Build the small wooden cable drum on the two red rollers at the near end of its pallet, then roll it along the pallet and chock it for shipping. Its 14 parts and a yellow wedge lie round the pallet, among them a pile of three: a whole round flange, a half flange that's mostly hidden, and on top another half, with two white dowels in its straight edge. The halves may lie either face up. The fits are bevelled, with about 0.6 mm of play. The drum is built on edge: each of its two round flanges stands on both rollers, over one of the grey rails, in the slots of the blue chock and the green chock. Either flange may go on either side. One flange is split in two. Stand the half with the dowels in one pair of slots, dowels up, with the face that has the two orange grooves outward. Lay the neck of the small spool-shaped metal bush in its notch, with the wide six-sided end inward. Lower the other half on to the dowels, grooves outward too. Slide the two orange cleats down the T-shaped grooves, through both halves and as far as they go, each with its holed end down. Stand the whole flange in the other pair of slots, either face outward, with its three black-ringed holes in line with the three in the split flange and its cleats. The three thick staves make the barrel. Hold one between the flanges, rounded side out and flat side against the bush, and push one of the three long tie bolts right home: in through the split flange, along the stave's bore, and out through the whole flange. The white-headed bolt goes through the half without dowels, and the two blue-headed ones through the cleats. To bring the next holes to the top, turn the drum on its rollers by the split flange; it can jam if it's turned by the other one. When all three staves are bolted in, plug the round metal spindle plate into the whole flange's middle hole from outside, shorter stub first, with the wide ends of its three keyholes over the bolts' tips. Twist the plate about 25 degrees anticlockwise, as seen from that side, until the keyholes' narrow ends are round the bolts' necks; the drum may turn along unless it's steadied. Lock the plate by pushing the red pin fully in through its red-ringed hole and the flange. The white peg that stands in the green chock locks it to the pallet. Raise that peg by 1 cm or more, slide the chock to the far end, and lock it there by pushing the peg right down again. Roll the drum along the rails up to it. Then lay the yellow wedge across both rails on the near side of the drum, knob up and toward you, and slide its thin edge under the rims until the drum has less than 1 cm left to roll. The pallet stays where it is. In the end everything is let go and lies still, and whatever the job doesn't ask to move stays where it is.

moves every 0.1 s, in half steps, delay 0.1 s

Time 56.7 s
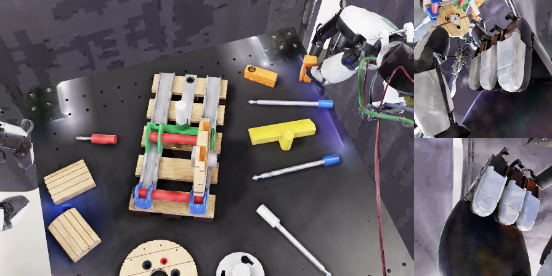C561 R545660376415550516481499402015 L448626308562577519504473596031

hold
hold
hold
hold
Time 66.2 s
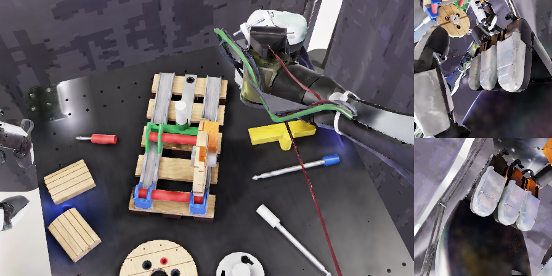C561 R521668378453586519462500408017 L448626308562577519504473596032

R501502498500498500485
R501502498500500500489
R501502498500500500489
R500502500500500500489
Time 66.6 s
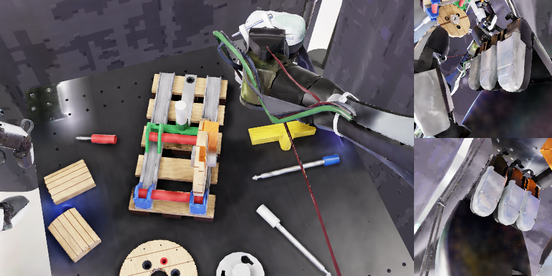C561 R521669378453586519462500407015 L448626308562577519504473596032

R502500501
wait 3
R503490497499494510490 L528492495507502496496
R505476495500490521490 L557484491515502492500
R513470497502488521490 L568482486512502487500
R522466502504492522490 L571482484511502484500
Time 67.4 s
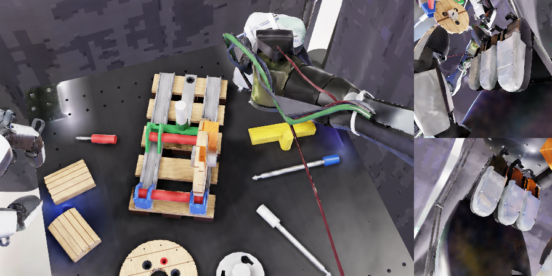C561 R519666375443581515468495405015 L455624306564573523505466594032

R521462500504492524490 L571480484514502487500
R518466497502492521490 L566482485514502487500
R514466495502494521490 L569482484512502487500
R512466493503494526490 L571482484512502487500
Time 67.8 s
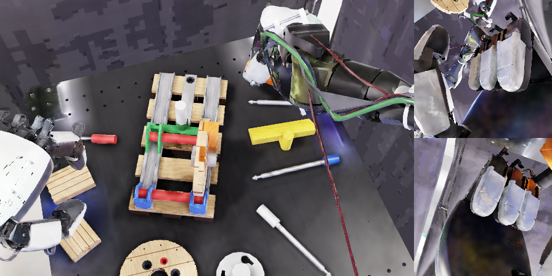C561 R520661374430570514473492404015 L467620304568567530503457590032

R513468491502494523490 L571482484512502487500
R515468490500496523490 L573484483513502485500
R513464489499498525490 L575484483514504485500
R511468489500496523490 L571484484512504487500
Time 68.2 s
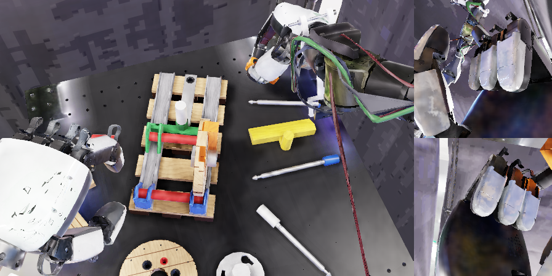C561 R521655371417555511478487403015 L480616301573559536501447585032

R512468487497494524490 L572488487511504489500
R511466482494494529490 L577492490512502487500
R510472488496498522490 L562496492508504488500
R511474484494498521490 L555512505500504492500
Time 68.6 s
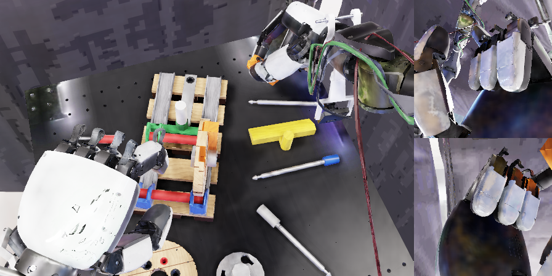C561 R522650368409540507484480403015 L492614300577551539499441581032

R506468477490496528490 L548524522501500498500
R505466468485494531490 L535518516
R509466469485494531490 L522510504
R509468469481496530490 L506502502
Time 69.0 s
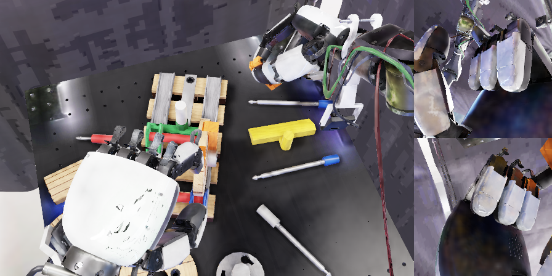C561 R521644362402518503491467406015 L498617302577550538499441580032

R507474467480494526490
R503474468476496529490
R501476465476496527490
R499478465472496526490
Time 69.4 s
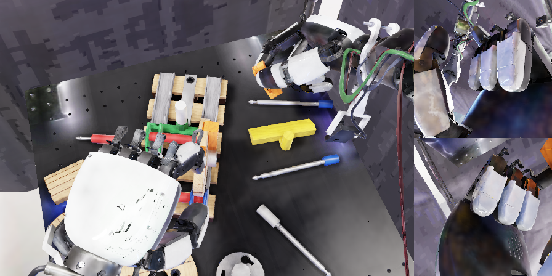C561 R521639356400500498502451413015 L498617302577550539498441580032

R497478464470496525490
R497480464469498523490
R497482464468496518490
R498488462469494514490
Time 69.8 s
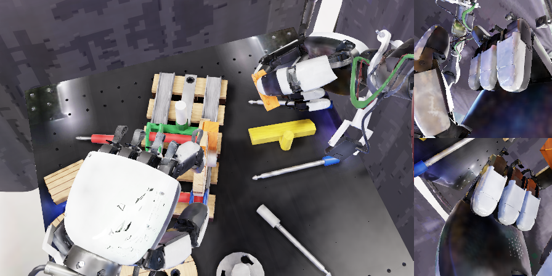C561 R520635349402479502513433427015 L498617302577550539498441581032

R499496460473492509490
R496492463470494512490
R494490463468496512490
R493490465466498511490
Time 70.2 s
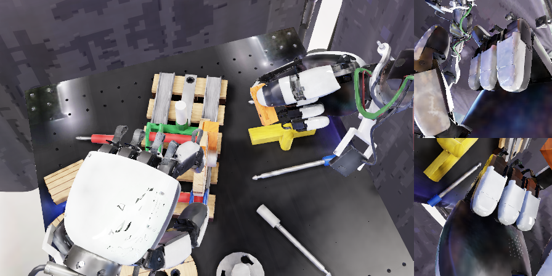C561 R519633342405471505521420444015 L498617302577550539498441580032

R495492465466496509490
R495494465464498509490
R493494467465498507490
R493494467463498506490
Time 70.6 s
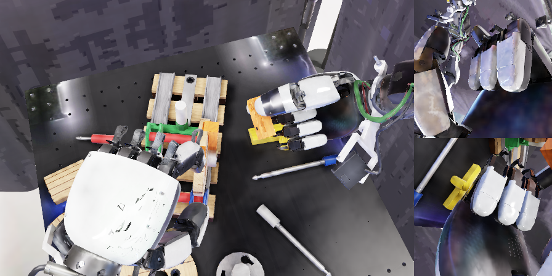C561 R518632336407467513527410466015 L498617302577550539498441581032

R491492466463498506490
R491490466463498504490
R491492466464498503490
R490494468465498501490
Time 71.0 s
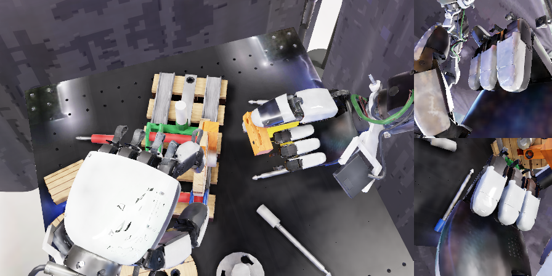C561 R516631329408469523530405491015 L498617302577550539498441581032

R488492470465498501490
R486492467465498499490
R485494465463498498490
R485494465464498496490
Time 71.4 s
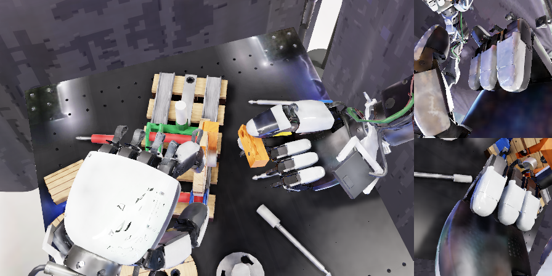C561 R514631324408477531529406516015 L498617302577550539498441580032

R484496467464498494490
R484494469465498492490
R483494470465498490490
R481492470468498489490
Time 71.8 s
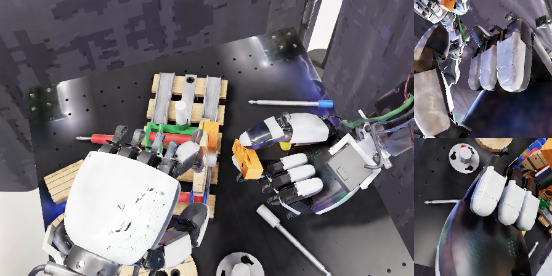C561 R512631319408492537524412540015 L498617302577550539498441580032

R481492470466498488490
R481492470468498487490
R481494472469498483490
R480492476470500481490
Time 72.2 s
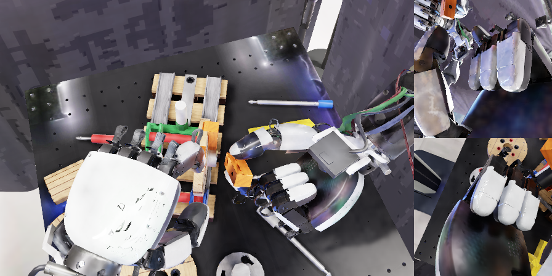C561 R509630315409511539516422561015 L498617302577550539498441580032

R481490480472500480490
R480490482476500481490
R481490484482498483490
R483492487486498484490
